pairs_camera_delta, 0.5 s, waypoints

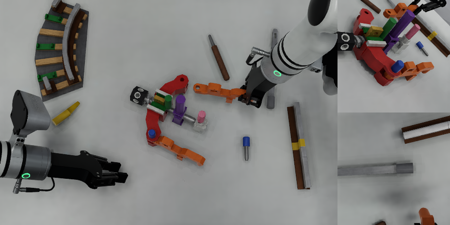R 153 -38 776, -19 26 95, -21 93 -30, 14. L -99 113 729, 79 19 58, 46 45 -77, 28. Camera 790, 0 -35 -93

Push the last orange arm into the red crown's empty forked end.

R: position x=-5 y=+10 z=+20 rotation rx=-1.6 ry=+2.0 rz=+11.0 grip=-14 | L: position x=+0 y=+0 z=+0 grip=+1
